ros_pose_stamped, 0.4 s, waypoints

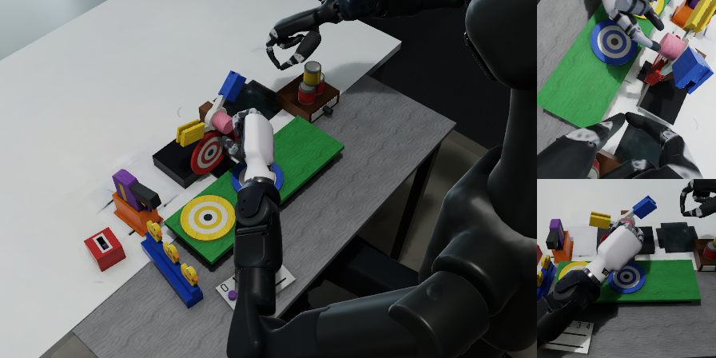R 565 -104 237, -7 48 -87, 84 50 21, 0, tips 12 106 164, 14 128 181, -2 93 119, -22 96 123, -41 100 123. L 559 35 171, 88 -9 -47, 14 -89 43, 49, tips 29 98 167, 32 168 174, 30 105 106, 50 108 102, 68 113 99. Camera -67 579 1036, 43 -45 -78, -72 -70 0
right_pose: {position: {x: 0.5648, y: -0.1040, z: 0.2371}, orientation: {x: -0.460, y: -0.851, z: -0.203, w: 0.151}}
right_gripper: {position: 0.0000}
right_thumb: {thumb_x: 0.0119, thumb_y: 0.1057, thumb_z: 0.1642}
right_index: {index_x: 0.0136, index_y: 0.1280, index_z: 0.1809}
right_middle: {middle_x: -0.0022, middle_y: 0.0927, middle_z: 0.1185}
right_ring: {ring_x: -0.0216, ring_y: 0.0964, ring_z: 0.1234}
right_little: {little_x: -0.0407, little_y: 0.0998, little_z: 0.1226}
left_pose: {position: {x: 0.5595, y: 0.0352, z: 0.1711}, orientation: {x: 0.839, y: 0.175, z: 0.492, w: 0.154}}
left_gripper: {position: 0.0493}
left_thumb: {thumb_x: 0.0291, thumb_y: 0.0976, thumb_z: 0.1667}
left_index: {index_x: 0.0323, index_y: 0.1678, index_z: 0.1741}
left_middle: {middle_x: 0.0304, middle_y: 0.1054, middle_z: 0.1057}
left_ring: {ring_x: 0.0505, ring_y: 0.1079, ring_z: 0.1023}
left_little: {little_x: 0.0675, little_y: 0.1134, little_z: 0.0993}

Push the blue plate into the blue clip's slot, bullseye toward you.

right_pose: {position: {x: 0.5404, y: -0.0880, z: 0.2155}, orientation: {x: -0.403, y: -0.900, z: -0.151, w: 0.077}}
left_pose: {position: {x: 0.5201, y: 0.0849, z: 0.1780}, orientation: {x: 0.842, y: 0.172, z: 0.490, w: 0.148}}
left_gripper: {position: 0.0558}
left_thumb: {thumb_x: 0.0291, thumb_y: 0.0984, thumb_z: 0.1666}
